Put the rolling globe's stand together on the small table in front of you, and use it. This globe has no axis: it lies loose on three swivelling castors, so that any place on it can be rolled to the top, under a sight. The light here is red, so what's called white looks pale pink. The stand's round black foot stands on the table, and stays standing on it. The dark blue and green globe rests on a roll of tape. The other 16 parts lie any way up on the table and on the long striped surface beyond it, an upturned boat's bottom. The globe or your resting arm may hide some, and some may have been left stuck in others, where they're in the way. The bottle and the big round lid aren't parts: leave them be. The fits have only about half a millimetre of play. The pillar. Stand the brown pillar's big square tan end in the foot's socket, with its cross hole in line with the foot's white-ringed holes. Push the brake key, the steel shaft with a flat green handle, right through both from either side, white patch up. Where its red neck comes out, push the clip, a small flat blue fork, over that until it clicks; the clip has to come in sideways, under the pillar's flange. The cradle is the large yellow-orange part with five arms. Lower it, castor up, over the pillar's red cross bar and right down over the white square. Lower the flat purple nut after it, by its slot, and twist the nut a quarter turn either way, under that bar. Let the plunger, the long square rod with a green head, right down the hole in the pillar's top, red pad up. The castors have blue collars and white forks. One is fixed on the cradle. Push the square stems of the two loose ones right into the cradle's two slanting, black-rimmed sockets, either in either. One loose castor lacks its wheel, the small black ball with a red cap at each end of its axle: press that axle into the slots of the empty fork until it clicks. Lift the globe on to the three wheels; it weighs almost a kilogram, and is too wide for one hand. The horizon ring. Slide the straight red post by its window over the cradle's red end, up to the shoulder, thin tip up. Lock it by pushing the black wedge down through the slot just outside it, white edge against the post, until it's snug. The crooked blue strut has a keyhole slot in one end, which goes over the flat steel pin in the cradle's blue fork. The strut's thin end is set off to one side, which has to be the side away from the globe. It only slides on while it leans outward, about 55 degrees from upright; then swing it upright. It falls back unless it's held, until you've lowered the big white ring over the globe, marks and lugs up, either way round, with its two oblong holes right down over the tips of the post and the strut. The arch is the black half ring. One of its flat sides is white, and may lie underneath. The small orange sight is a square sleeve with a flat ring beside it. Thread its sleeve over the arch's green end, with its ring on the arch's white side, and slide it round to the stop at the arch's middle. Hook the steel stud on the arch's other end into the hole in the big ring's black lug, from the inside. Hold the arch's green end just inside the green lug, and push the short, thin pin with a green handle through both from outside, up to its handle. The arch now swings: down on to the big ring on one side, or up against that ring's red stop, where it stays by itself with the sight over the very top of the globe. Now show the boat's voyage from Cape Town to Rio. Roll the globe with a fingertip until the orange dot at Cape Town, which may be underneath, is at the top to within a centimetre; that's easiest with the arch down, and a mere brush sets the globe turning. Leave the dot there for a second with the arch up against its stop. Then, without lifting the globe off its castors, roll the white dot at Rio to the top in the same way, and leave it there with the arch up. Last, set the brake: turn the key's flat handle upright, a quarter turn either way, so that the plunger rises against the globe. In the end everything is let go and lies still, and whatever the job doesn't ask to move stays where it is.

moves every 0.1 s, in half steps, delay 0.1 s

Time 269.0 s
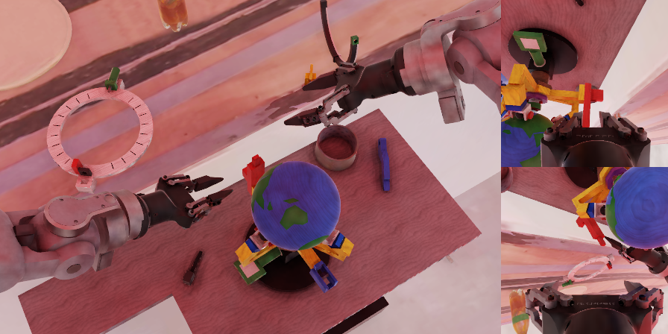C564 R514673365418557505469462413102e614610280 L489706345569552551436508577027e373612271

L434538471465462479506
L431546468462458476505
Re498486502 L431546468460456474500
Re496484501 L436546463461456472500
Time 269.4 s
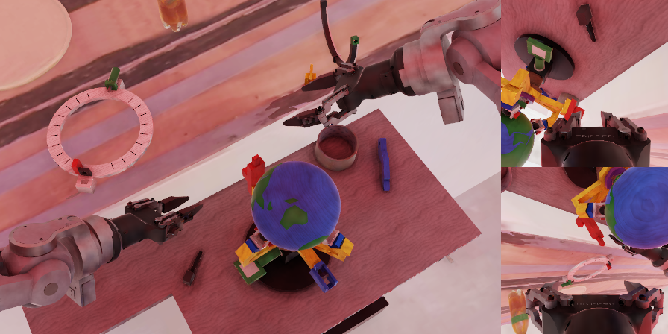C564 R514672364417556505469462413102e614610280 L474714340561556556421536551033e367617258

L442542462463456470500
L453540456461458468500
L462538454462458466500
L473534450464460464500
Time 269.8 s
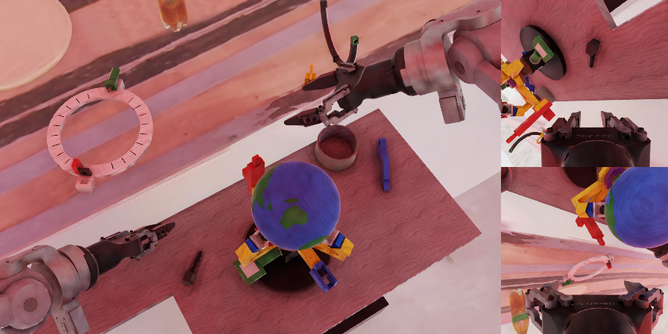C564 R515672364418556505469462413102e614608280 L462723332555559558422562511033e364620246

L480534445465460463500
L488530445467460461500
L492526446467460461500
L500520447467462459500
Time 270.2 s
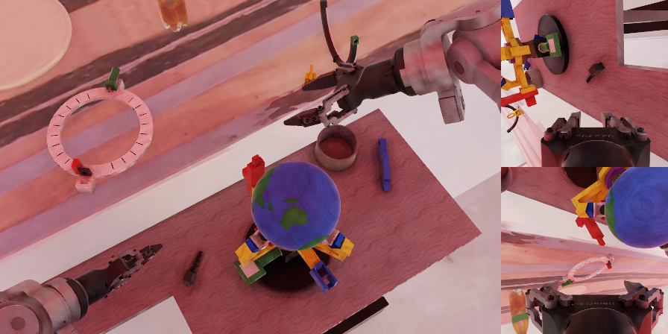C564 R514672364418556505469462413102e613608280 L458729324554559560441577476033e363621241

L505514452470462455500
Re496488501 L512508458472462454500
Re496486501 L514508460474462454500e501534451
L521502465476462455500e503548421
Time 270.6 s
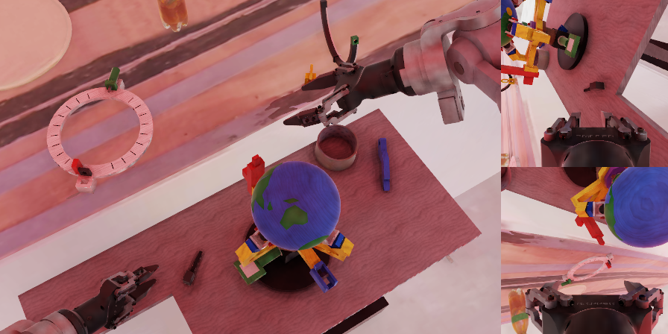C564 R514672364417556505469462413102e613607281 L459733313555555563483581444033e363623236

L523498468475460452500
L527488477479462449500
L527484479481462449500
L521486484481460449500
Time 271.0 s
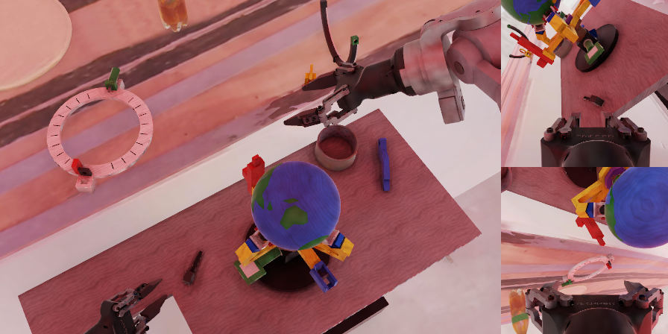C564 R514672364418556505469462413102e613606281 L463732307555547569527568432033e365633220

L519482487483460450500
L518478493486462448500
L517474497486462448500
L514478503488460449500
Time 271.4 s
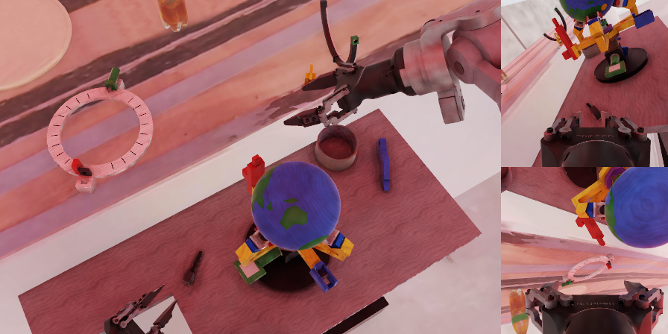C564 R514672364418556505469462413102e613606281 L466729305549537579567542438033e371642204

L516480503490460449500e553552425
L511494504490466457500
L507510503491472464500
L506530503495480473500
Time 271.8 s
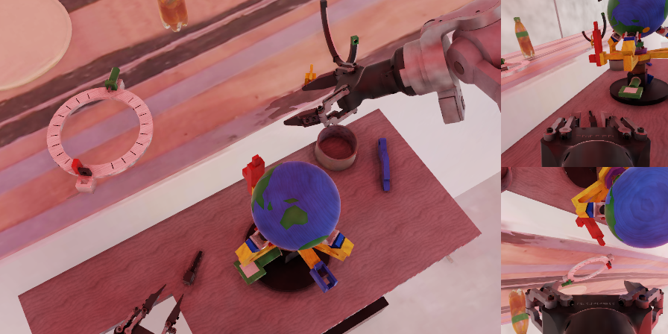C564 R514672364418556505469462413102e613606281 L468727305539530587588514455033e379651192

L506550499496484481500
L500558498496490491500
L502552498
L500530500
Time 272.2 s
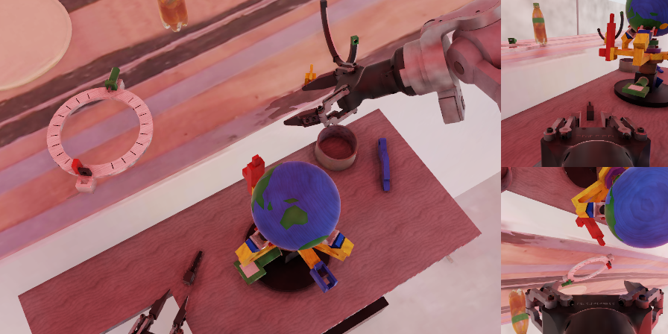C564 R514672364418556505469462413102e613606281 L469735306533527590594499466033e387660188

Re498490502 L500512498
Re498490502
hold
hold
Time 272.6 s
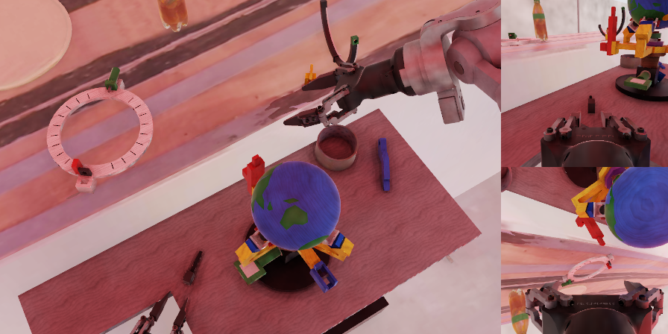C564 R514672364418556505469462413102e612605281 L468738306533528590594499466033e388662188

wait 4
L508504520
L514508533
L509506528
L508510520
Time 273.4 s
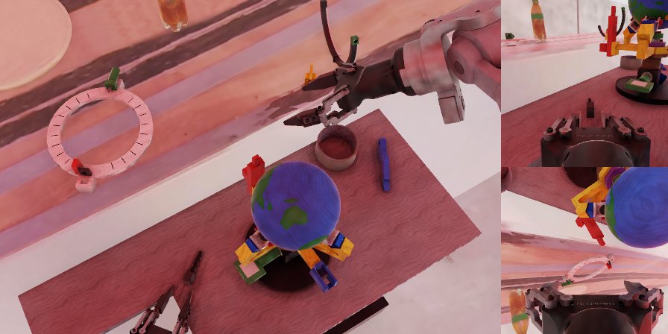C564 R514673364418557505469462413102e612605281 L471738310533527590594499466033e390665190

L508512520
L506508522
L505508517
L504506511
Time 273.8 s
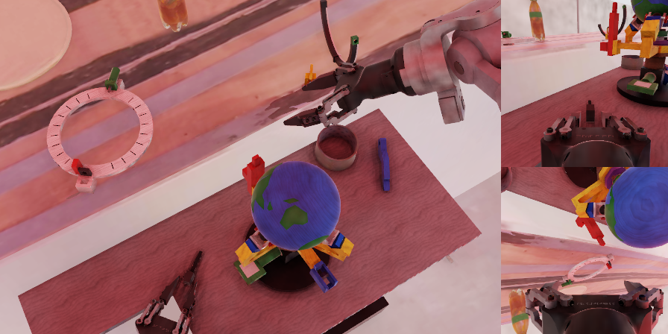C564 R514673364418557505469462413102e612605281 L472740314533527590594499466033e391668192

L504506511
L504506511
L504506513
L502506511
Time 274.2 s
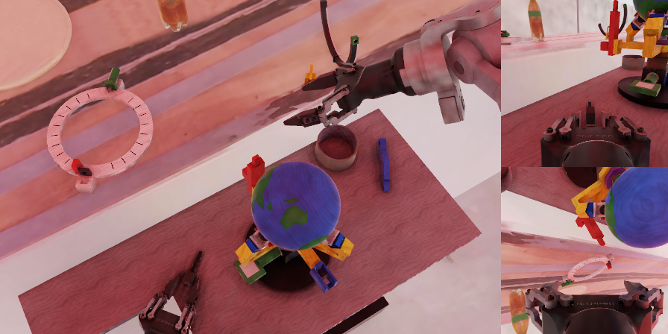C564 R514673364418557505469462413102e612605281 L473740316533527590594499466033e392670193

L501506506500500500467
L500504500500500500467
L500502498500500500478
L500502500500500500487
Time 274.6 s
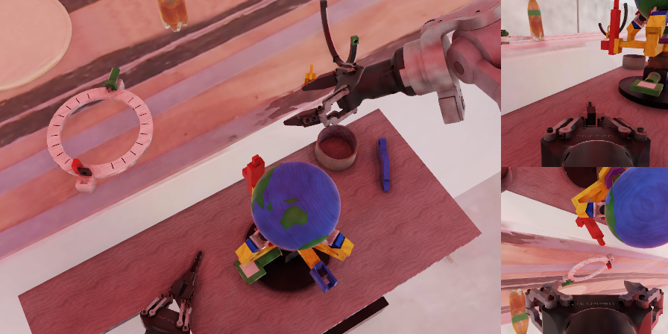C564 R514673364418557505469462413102e612605281 L473741317533527590594499466013e393672194

L498502500500500500487
L498502500500500500487
hold
hold
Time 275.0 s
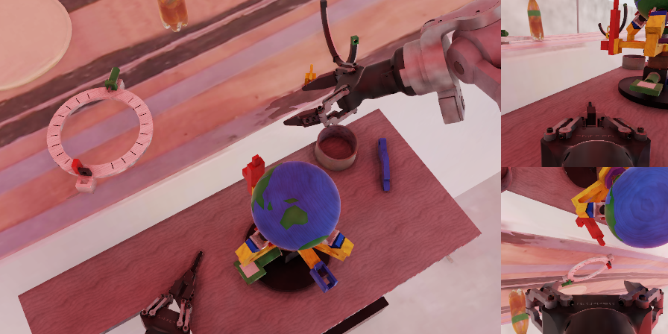C564 R514673364418557505469462413102e612605281 L473741317533527590594499466013e392671194

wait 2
L497476493
L494450489502502502490
L499438494506506509490
L502444502511510516490
L502458509517516526490
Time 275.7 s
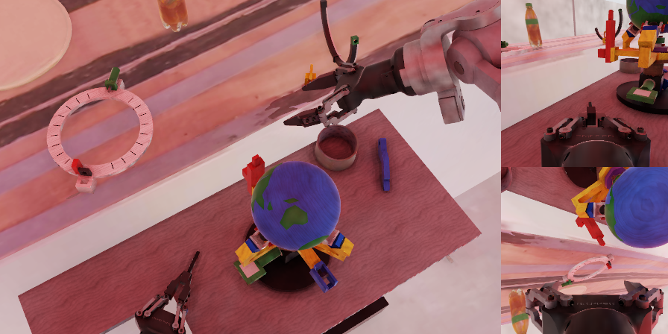C564 R514673364418557505469462413102e612605281 L473734316535527590593505463013e389667193

L503468515524520533490
L502472519529524540490
L502474521530526547490
L499474524531528549490
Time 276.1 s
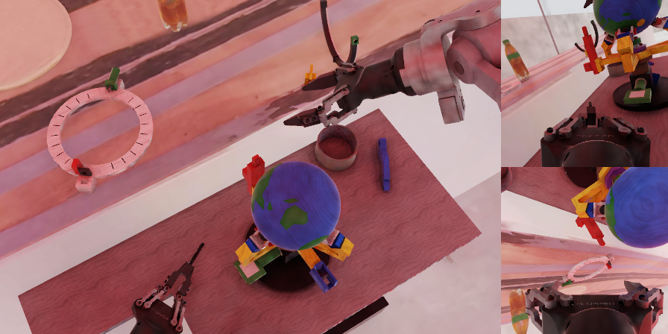C564 R514673364418557505469462413102e612605281 L474727318543521588580535452013e383663199

L501470525533530549490
L499472524535530550490e470476541
L502474523536530548490e472474541
L500474522534530545490
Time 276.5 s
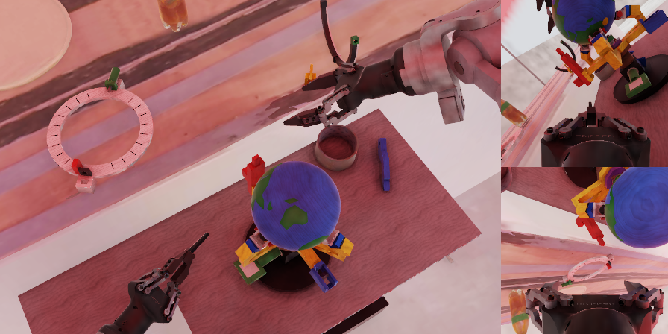C564 R514673364418557505469462413102e612605281 L475722321554518582554567450013e377659207

L502472523536532546490
L502472523536534544490
L501474525536534544490
L501474525539536542490
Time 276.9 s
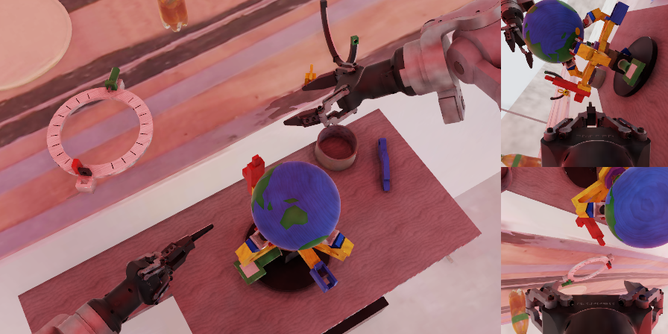C564 R514673364418557505469462413102e612605281 L476717325568518571512593465013e370650220

L502472523539536540490
L500472522537538540490
L502472521537540538490
L501470525537540538490e491454555
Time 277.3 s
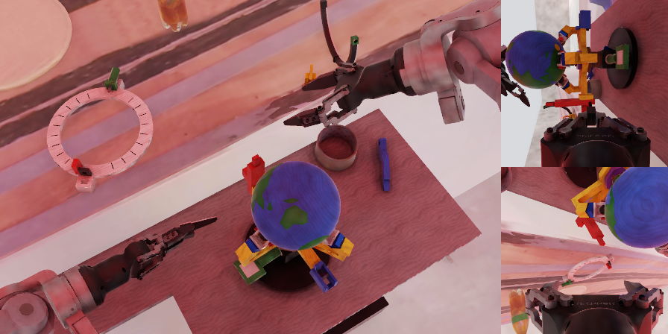C564 R514672364418557505469462413102e612605281 L476713328579522558481598488013e366641231

L501472525535540537490
L501470525536542536490
L502472523536542536490
L499474524534544535490
